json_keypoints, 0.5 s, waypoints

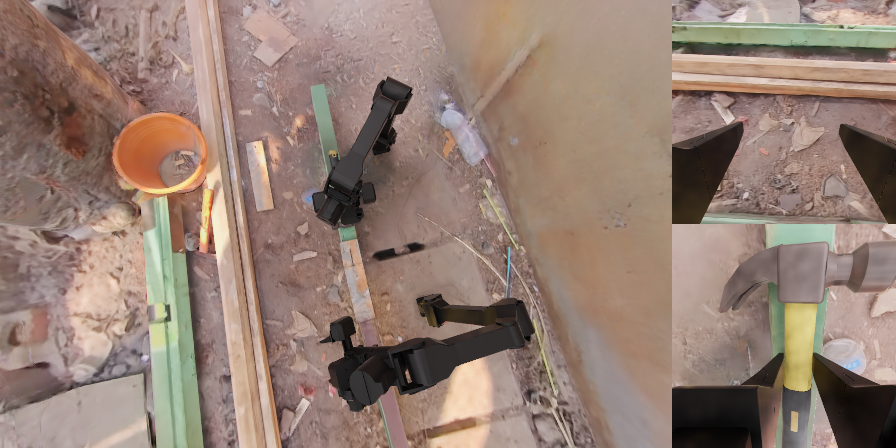R 208 -92 133, -2 -2 -100, 100 -5 -2, 20. L 355 317 280, 76 1 -64, 1 -100 -1, 86. Camera 285 110 957, -4 -17 -98, -97 25 0
{"right": {"points": [210.0, -89.7, 252.5, 188.0, -91.1, 132.9, 228.0, -93.2, 132.3]}, "left": {"points": [263.0, 315.2, 357.2, 355.3, 263.9, 279.4, 354.2, 369.9, 280.4]}}

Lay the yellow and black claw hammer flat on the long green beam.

{"right": {"points": [210.2, -90.9, 243.8, 197.9, -92.6, 124.0, 217.8, -93.6, 123.7]}, "left": {"points": [262.9, 315.2, 357.2, 355.4, 264.0, 279.5, 354.2, 370.0, 280.5]}}
